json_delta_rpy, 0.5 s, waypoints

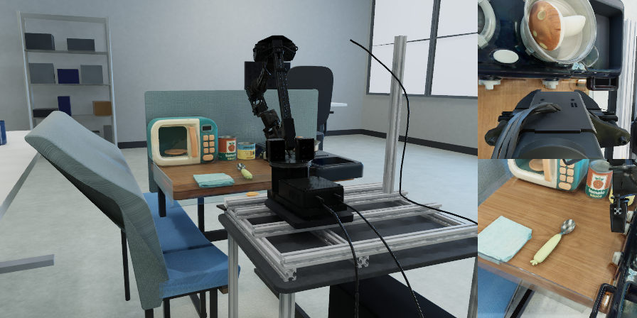R 326 -114 97, -40 -32 -86, -89 -8 45, 41. Camera -755 377 278, 93 -31 -20, -32 -95 0

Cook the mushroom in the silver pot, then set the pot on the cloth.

{"arm": {"position": {"x": -8.6, "y": -29.6, "z": 57.2}, "rotation": {"roll": 6.2, "pitch": -18.4, "yaw": 12.8}}}
